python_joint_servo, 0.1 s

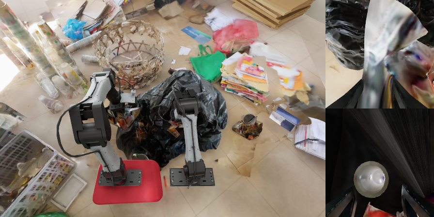R joints 7 148 61 27 13 41, 433 -151 57, 50 -16 -85, -56 -81 -18, 59. L joints 6 104 81 -68 9 91, 331 178 340, 1 -17 -99, -100 -9 1, 36. Camera -110 -32 1089, 51 0 -86, -1 -100 0
right.servo_j([0.130, 2.589, 1.062, 0.471, 0.225, 0.724])
right.gripper.move(0.059)
left.servo_j([0.113, 1.814, 1.412, -1.181, 0.165, 1.589])
left.gripper.move(0.036)

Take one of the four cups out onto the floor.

right.servo_j([0.108, 2.637, 1.106, 0.465, 0.199, 0.689])
right.gripper.move(0.058)
left.gripper.move(0.029)
